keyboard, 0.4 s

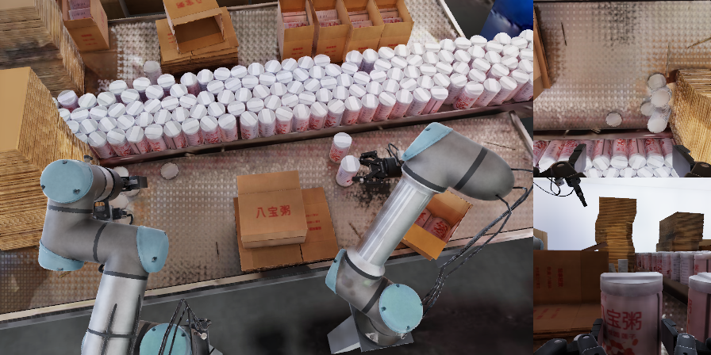R 309 1187 673, -100 9 -4, -4 -1 100, 61. L -365 850 436, -7 90 42, -99 -1 -14, 87. Camera 1254, 0 88 48, 100 0 0

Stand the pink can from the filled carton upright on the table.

R> f1 z17
